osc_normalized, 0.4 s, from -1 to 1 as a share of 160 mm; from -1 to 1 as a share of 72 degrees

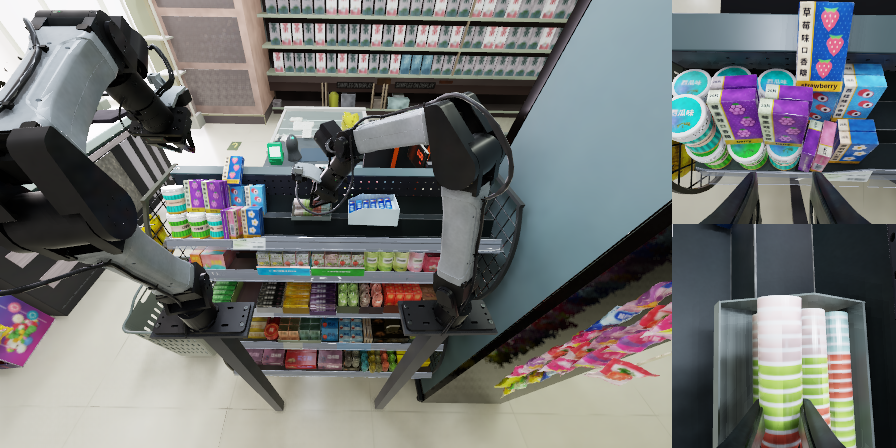R 306 42 99, 8 52 -85, 100 -4 7, 17. L 276 323 288, 47 1 -88, 0 -100 -1, 26. Camera -246 -11 559, 71 -2 -71, -2 -100 1

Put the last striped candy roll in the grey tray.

[-0.001, -0.006, -0.024, 0.000, 0.000, 0.000, 1.00, 0.000, 0.000, 0.000, 0.000, 0.000, 0.000, 0.48]
